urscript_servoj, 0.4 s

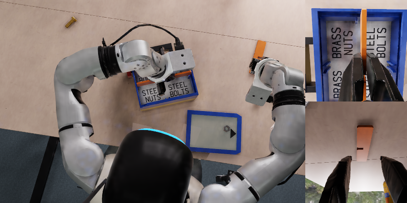R joints -93 -54 94 40 -56 -50 19, 390 -201 64, 41 -1 -91, 0 100 -1, 37. L joints -85 46 -62 -2 -95 75 12, 282 27 91, 18 -36 -92, -86 -51 3, 5. Camera 56 7 920, 17 6 -98, 30 -95 0
servoj([-1.6304, -0.9436, 1.6380, 0.6988, -0.9733, -0.8682, 0.3267]) # right
rq_move(139) # right
servoj([-1.4885, 0.7951, -1.0830, -0.0271, -1.6604, 1.3106, 0.2042]) # left
rq_move(240) # left

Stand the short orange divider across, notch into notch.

rq_move(138) # right
servoj([-1.4294, 0.7779, -1.1143, -0.0378, -1.5770, 1.2539, 0.1927]) # left
rq_move(255) # left
